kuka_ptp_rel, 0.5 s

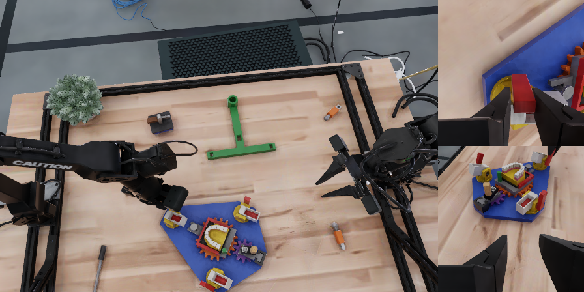R joints 15 25 23 -32 1 0, -50 -236 163, -19 81 -55, 97 22 0, 27. L joints 5 88 49 -27 15 -59, -23 123 66, -22 -38 -90, -44 -78 44, 15. Camera -247 8 884, 41 -3 -91, -10 -99 -2

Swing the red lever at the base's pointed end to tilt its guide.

L: PTP_REL {A1 0.25, A2 -0.19, A3 -0.36, A4 0.56, A5 0.64, A6 -0.23}
L: GRIP(1.2)
